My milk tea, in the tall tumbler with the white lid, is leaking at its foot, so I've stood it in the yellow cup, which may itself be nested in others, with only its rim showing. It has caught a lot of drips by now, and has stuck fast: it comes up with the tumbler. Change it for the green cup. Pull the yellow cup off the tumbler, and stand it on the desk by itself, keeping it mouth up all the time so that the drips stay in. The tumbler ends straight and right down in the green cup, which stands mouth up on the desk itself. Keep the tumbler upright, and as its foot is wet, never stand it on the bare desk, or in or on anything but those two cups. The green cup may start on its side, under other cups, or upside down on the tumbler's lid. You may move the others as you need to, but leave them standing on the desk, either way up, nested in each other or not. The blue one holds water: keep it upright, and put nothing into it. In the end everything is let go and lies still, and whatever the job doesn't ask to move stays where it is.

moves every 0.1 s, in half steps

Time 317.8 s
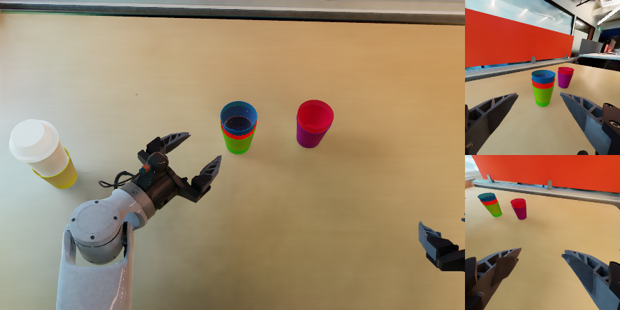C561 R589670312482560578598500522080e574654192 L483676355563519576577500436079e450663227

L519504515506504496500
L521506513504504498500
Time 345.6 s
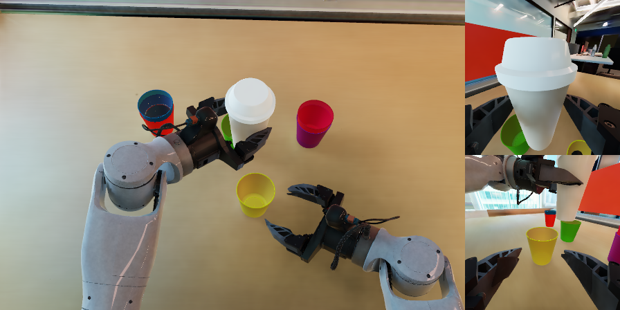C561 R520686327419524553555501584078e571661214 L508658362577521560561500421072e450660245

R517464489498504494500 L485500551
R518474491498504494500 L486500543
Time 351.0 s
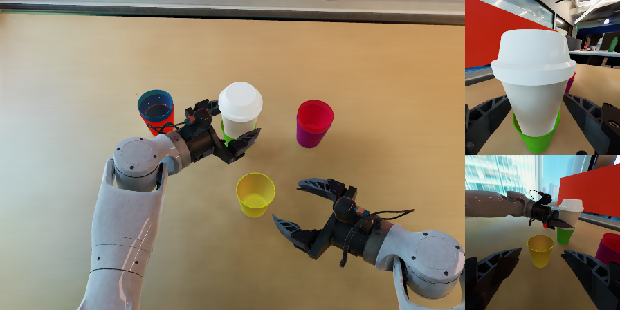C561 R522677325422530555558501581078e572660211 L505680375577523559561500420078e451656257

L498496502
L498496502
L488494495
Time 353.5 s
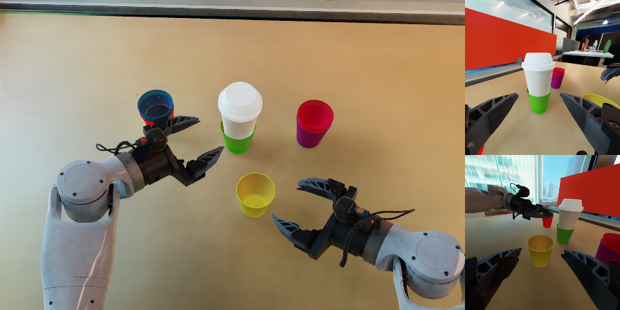C561 R522677325422530555558501581078e572660211 L486674360578522559561500420078e441659242

hold
hold
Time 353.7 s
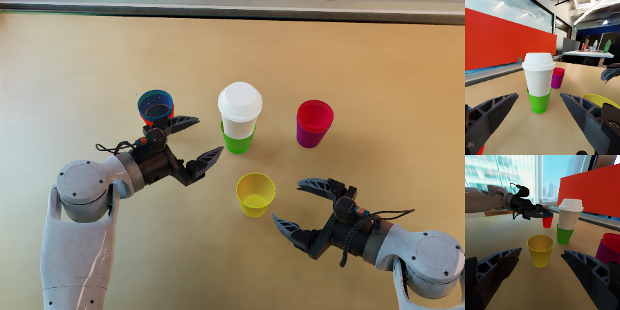C561 R522677325422530555558501581078e572660211 L486674360577522559561500420078e441659242

hold
hold
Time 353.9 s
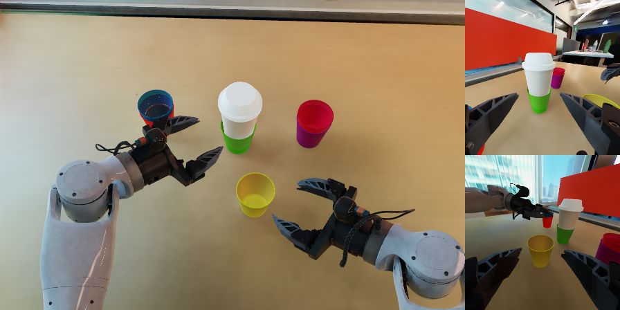C561 R522677325422530555558501581078e572660211 L486674360577522559561500420078e441659242

hold
hold
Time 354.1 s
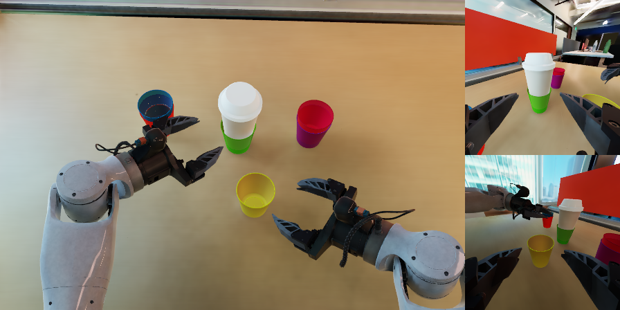C561 R522677325422530555558501581078e572660211 L486674360577522559561500420078e441659242

hold
hold
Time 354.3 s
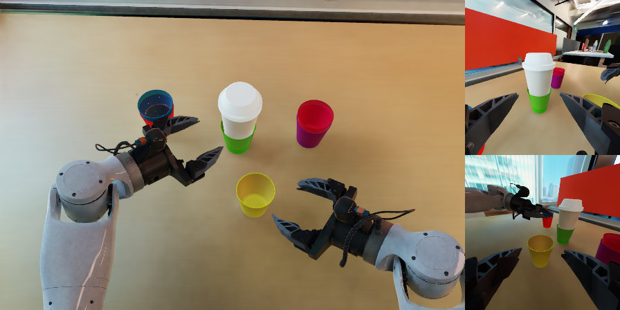C561 R522677325422530555558501581078e572660211 L486674360577522559561500420078e441659242

done
